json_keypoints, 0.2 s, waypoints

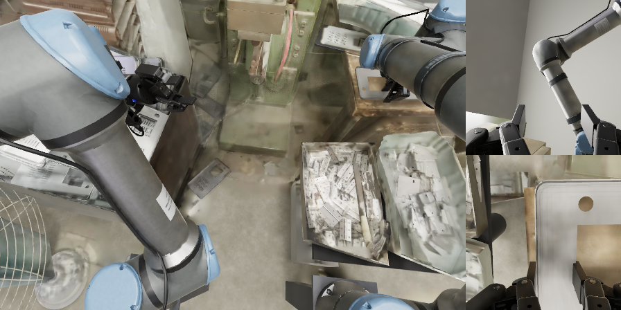R 658 -415 42, 1 0 -100, 100 5 1, 37. L 415 169 317, -29 -88 38, -12 -36 -93, 57. Camera 72 -2 761, 41 10 -91, 11 -99 -6
{"right": {"points": [656.4, -414.9, 162.3, 629.3, -416.2, 42.0, 686.0, -413.2, 42.6]}, "left": {"points": [450.0, 274.3, 271.7, 410.6, 155.0, 281.6, 420.0, 182.4, 352.5]}}

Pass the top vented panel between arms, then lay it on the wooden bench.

{"right": {"points": [657.7, -416.8, 154.1, 648.7, -417.2, 34.1, 668.8, -416.1, 34.2]}, "left": {"points": [450.1, 274.2, 271.5, 410.8, 155.0, 281.3, 420.2, 182.2, 352.2]}}
